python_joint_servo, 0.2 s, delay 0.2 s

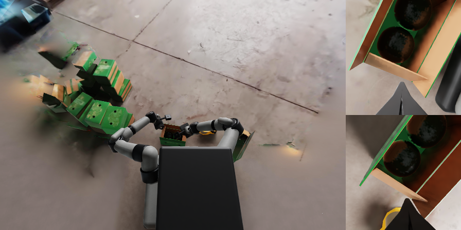R joints -86 27 -112 -101 22 22 -22, 355 -36 218, 13 19 -97, 85 48 21, 0. L joints -42 51 -56 -109 15 56 -58, 393 139 215, -15 -32 -94, -92 -31 26, 0. Camera -157 31 1484, 47 2 -88, 2 -100 -1
right.servo_j([-1.502, 0.470, -1.958, -1.759, 0.391, 0.377, -0.383])
right.gripper.move(0.000)
left.servo_j([-0.741, 0.883, -0.973, -1.901, 0.255, 0.973, -1.004])
left.gripper.move(0.000)

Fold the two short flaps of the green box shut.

right.servo_j([-1.468, 0.457, -1.964, -1.727, 0.373, 0.373, -0.371])
left.servo_j([-0.717, 0.867, -0.974, -1.882, 0.244, 0.965, -0.993])
